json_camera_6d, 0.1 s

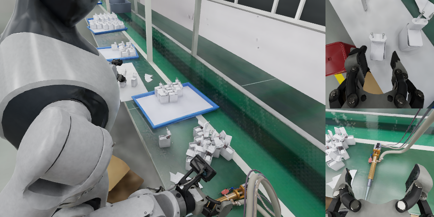R 162 248 655, 82 -3 57, 51 47 -72, 121. L -287 -196 1526, 18 11 98, 97 12 -19, 47. Camera 768, 0 -82 -57
{"right": {"position": [0.162, 0.248, 0.655], "rotation": [0.241, -0.882, -0.404, 0.512, 0.469, -0.719], "gripper": 0.121}, "left": {"position": [-0.287, -0.196, 1.526], "rotation": [0.143, -0.986, 0.090, 0.974, 0.124, -0.189], "gripper": 0.047}}

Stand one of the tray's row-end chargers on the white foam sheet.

{"right": {"position": [0.162, 0.248, 0.655], "rotation": [0.241, -0.882, -0.404, 0.512, 0.469, -0.719], "gripper": 0.121}, "left": {"position": [-0.293, -0.201, 1.482], "rotation": [0.167, -0.983, 0.077, 0.965, 0.147, -0.219], "gripper": 0.042}}
